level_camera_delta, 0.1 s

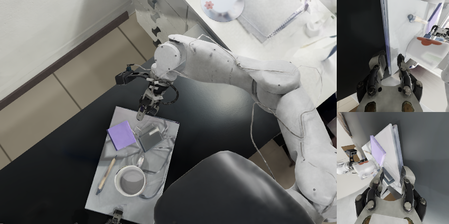R -82 1199 279, -41 71 -57, 41 70 58, 45. L -156 1211 -44, 17 72 68, 17 -70 70, 29. Camera 1206, 0 97 23, 100 0 0

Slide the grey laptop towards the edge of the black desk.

R500501497500500500499 L502500505500500500501
